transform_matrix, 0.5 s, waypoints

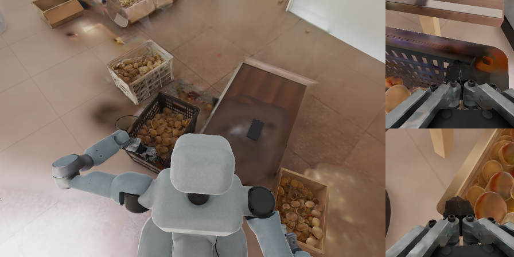R -9 -438 186, 57 15 -81, 27 -96 1, 0. L 308 219 268, -14 -77 -62, -98 18 0, 0. Camera -171 17 1520, 50 2 -86, 7 -100 1
right matrix: 0.777 0.273 0.567 -0.009 0.226 -0.962 0.154 -0.438 0.587 0.009 -0.809 0.186; gripper: 0.000
left matrix: -0.109 -0.984 -0.142 0.308 -0.613 0.179 -0.769 0.219 0.782 0.003 -0.623 0.268; gripper: 0.000

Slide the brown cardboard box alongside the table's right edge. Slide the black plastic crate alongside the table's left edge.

right matrix: 0.774 0.274 0.570 -0.007 0.220 -0.962 0.164 -0.429 0.593 -0.002 -0.805 0.186
left matrix: -0.114 -0.982 -0.151 0.304 -0.604 0.189 -0.774 0.211 0.789 0.003 -0.615 0.271
